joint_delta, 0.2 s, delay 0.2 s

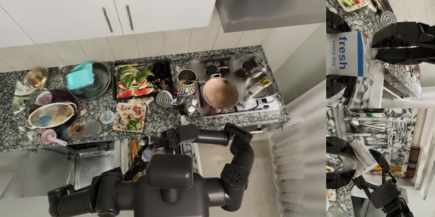R joints -53 -34 79 -124 38 -15 71, 246 79 111, -1 42 -91, -16 89 42, 30. L joints 18 66 -53 -124 8 -2 26, 243 100 33, 70 -58 -42, -70 -65 -29, 69. Camera 33 12 1262, 38 0 -93, -3 -100 -2

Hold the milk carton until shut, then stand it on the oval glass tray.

R567498472459491675536470 L523450490512459520577458
